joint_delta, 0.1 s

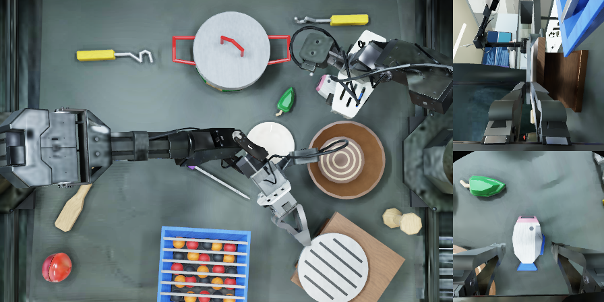R joints -35 -6 44 2 47 -10, 151 -236 47, 4 7 -100, 91 -41 1, 64. L joints 4 46 -7 -114 61 44, -141 -149 108, -77 -64 -3, 0 4 -100, 6. Camera -2 -3 844, 3 -1 -100, 0 -100 1

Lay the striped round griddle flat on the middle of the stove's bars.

R494507506506495499501 L511420544509505484494
